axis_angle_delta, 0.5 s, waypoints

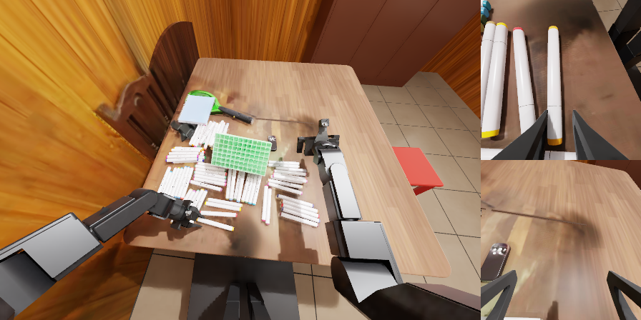R 612 -277 144, 85 -11 -51, -4 -99 15, 99. L 306 175 14, -20 -67 -71, -96 28 0, 27. Base. Camera 220 23 646, 50 0 -87, 0 -100 0

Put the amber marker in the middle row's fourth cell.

right position: 0.0 0.0 0.0; gripper: 9.9
left position: 0.0 -0.4 0.0; rotation: -0.99 -0.11 -0.05 0.4; gripper: 2.7
base: 0.0 0.0 0.0
